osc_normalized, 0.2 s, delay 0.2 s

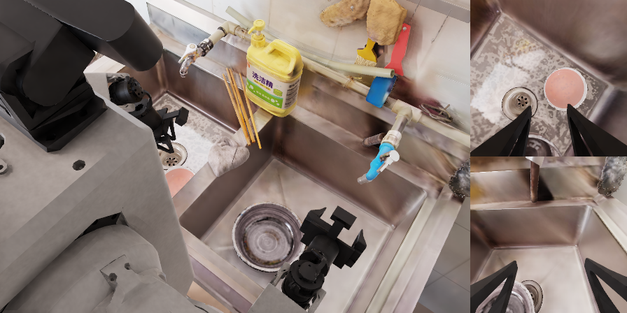R 446 -249 255, 94 0 -35, -1 -100 -2, 89. L 416 259 179, 18 -39 -90, -84 -54 7, 46. Camera 17 -264 1041, 45 33 -83, 60 -80 0

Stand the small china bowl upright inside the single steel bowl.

[0.000, 0.000, 0.000, 0.000, 0.000, 0.000, -0.98, -0.001, -0.011, -0.002, 0.075, 0.057, -0.111, -0.03]
